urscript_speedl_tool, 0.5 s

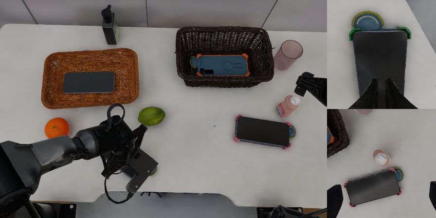R 390 674 286, 7 95 31, 91 7 -41, 99. L -90 831 166, 0 100 -1, -60 -1 -80, 8. Camera 907, 1 94 35, 100 -1 0

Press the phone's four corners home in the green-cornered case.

speedl(in_tool([0.000, 0.000, 0.000, 0.00, 0.00, 0.00]), a=5) # right
rq_move(0) # right
speedl(in_tool([0.001, 0.001, 0.000, 0.01, 0.00, 0.01]), a=5) # left
rq_move(255) # left
